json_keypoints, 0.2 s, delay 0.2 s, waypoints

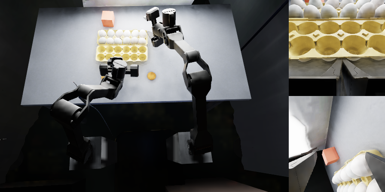R 621 -62 77, 70 55 -46, -43 -20 -88, 78. L 433 80 25, 85 -6 -53, -8 -100 0, 0. Camera -10 -16 841, 30 -2 -95, -5 -100 0
{"right": {"points": [537.4, -127.4, 133.0, 642.1, -51.9, 120.7, 599.8, -71.5, 34.0]}, "left": {"points": [331.7, 88.2, 88.8, 432.5, 70.5, 25.3, 434.0, 90.4, 25.3]}}

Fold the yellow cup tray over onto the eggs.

{"right": {"points": [537.5, -126.4, 128.1, 642.6, -51.0, 113.1, 596.8, -72.0, 25.7]}, "left": {"points": [334.1, 88.2, 114.4, 434.3, 70.2, 50.1, 435.9, 90.1, 50.1]}}
